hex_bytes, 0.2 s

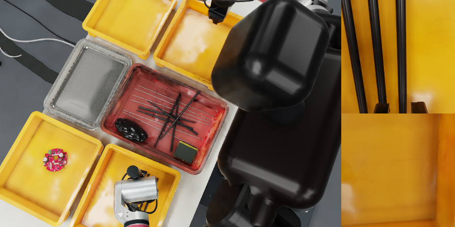R 187 948 606, 2 100 2, 50 -3 87, 45. L -105 1071 -45, -1 100 -4, -93 0 38, 17. Camera 1104, 0 97 22, 100 0 0

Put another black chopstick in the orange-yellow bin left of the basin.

8008008008008008000007BA7F165D7F180181B81D
